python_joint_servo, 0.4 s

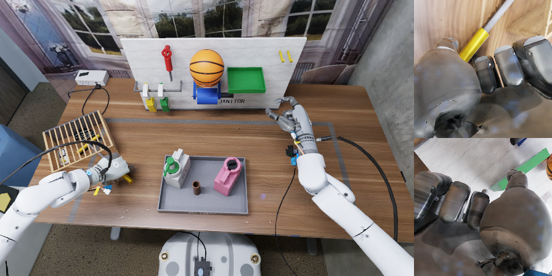R joints -46 -54 -29 -112 24 -18 -31, 661 -215 230, 63 65 -42, -72 70 0, 45, tips -61 -132 236, -57 -186 238, -27 -138 139, -6 -140 136, 14 -147 129. L joints 61 64 9 -100 67 -32 -16, 493 352 11, 27 36 -89, 85 -53 5, 32, tips -61 135 237, -60 176 238, -27 136 142, -7 138 139, 12 145 130. Camera 152 3 853, 52 1 -85, 2 -100 -1
right.servo_j([-0.798, -0.944, -0.509, -1.947, 0.416, -0.310, -0.536])
right.gripper.move(0.045)
right.move_thumb(-0.061, -0.132, 0.236)
right.move_index(-0.057, -0.186, 0.238)
right.move_middle(-0.027, -0.138, 0.139)
right.move_ring(-0.006, -0.140, 0.136)
right.move_little(0.014, -0.147, 0.129)
left.servo_j([1.063, 1.122, 0.164, -1.746, 1.169, -0.567, -0.276])
left.gripper.move(0.032)
left.move_thumb(-0.061, 0.135, 0.237)
left.move_index(-0.060, 0.176, 0.238)
left.move_middle(-0.027, 0.136, 0.142)
left.move_ring(-0.007, 0.138, 0.139)
left.move_little(0.012, 0.145, 0.130)

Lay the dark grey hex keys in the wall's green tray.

right.gripper.move(0.047)
left.servo_j([1.171, 1.075, 0.154, -1.965, 1.269, -0.352, -0.507])
left.gripper.move(0.035)
